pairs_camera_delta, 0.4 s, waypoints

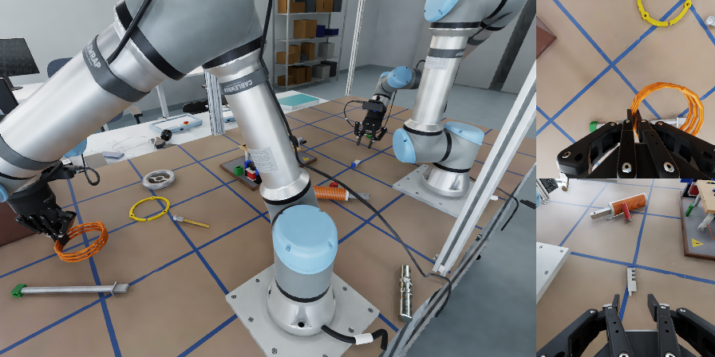R 425 -150 1167, -34 94 5, -80 -32 51, 48. L -506 149 645, 2 81 59, 100 1 -5, 7. Camera 579, -1 -84 -54

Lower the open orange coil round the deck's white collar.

R: position x=+0 y=+0 z=+0 grip=-1 | L: position x=+44 y=-101 z=+121 rotation rx=-0.8 ry=-10.7 rz=-8.1 grip=-7
